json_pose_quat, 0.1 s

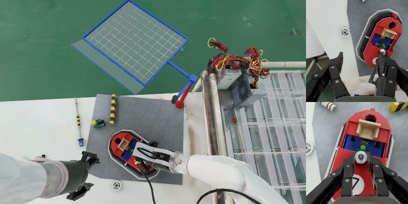R 512 62 108, 18 59 -79, 96 -29 0, 23. L 432 187 276, 3 -10 -99, 98 -20 5, 63. Camera 447 23 918, 34 -3 -94, 3 -100 4
{"right": {"position": [0.512, 0.062, 0.108], "rotation": [0.195, -0.759, -0.565, -0.260], "gripper": 0.023}, "left": {"position": [0.432, 0.187, 0.276], "rotation": [0.048, 0.775, 0.630, -0.018], "gripper": 0.063}}

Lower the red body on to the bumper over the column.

{"right": {"position": [0.513, 0.061, 0.104], "rotation": [0.196, -0.759, -0.563, -0.262], "gripper": 0.000}, "left": {"position": [0.433, 0.187, 0.276]}}
